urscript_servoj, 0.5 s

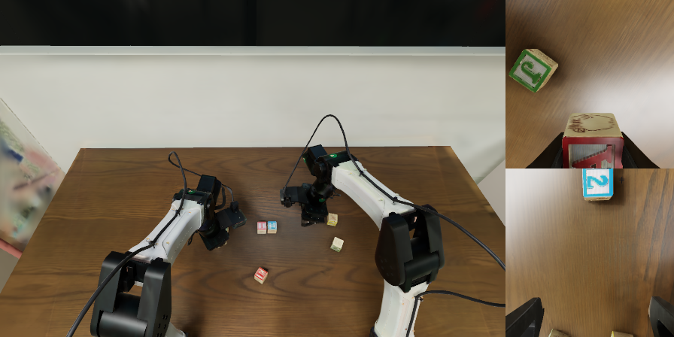R joints 18 113 95 -68 -13 -70, 365 -97 114, 0 23 -97, 100 -3 -1, 70. L joints -12 92 64 -54 9 47, 293 162 93, 11 -17 -98, -86 -50 0, 30. Camera -56 71 840, 64 -1 -77, -1 -100 1
servoj([0.3078, 1.9758, 1.6566, -1.1827, -0.2309, -1.2263]) # right
rq_move(60) # right
servoj([-0.2155, 1.5976, 1.1110, -0.9506, 0.1554, 0.8220]) # left
rq_move(172) # left

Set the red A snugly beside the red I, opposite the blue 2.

servoj([0.1124, 1.8736, 1.5219, -1.1951, -0.2657, -1.4470]) # right
servoj([-0.2747, 1.7859, 1.3182, -0.9905, 0.2025, 0.9899]) # left
rq_move(255) # left
